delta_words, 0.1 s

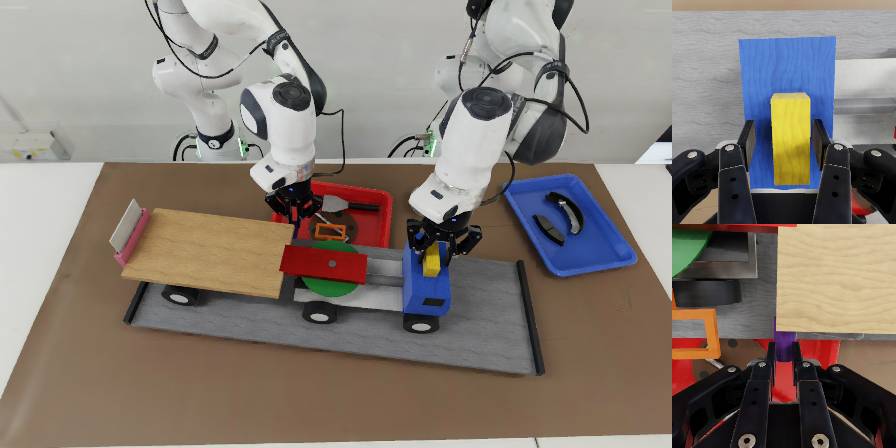R -75 758 552, -3 100 -8, -100 -3 9, 16. L 218 667 398, -1 99 -17, -99 1 12, 49. Camera 907, 3 81 58, 100 -3 0

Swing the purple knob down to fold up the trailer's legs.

R left 15 up 28 away 1 tipnear 1 cw 2 tipright 6 close 1 L left 7 up 14 near 2 tipnear 1 cw 1 tipleft 1 open 11
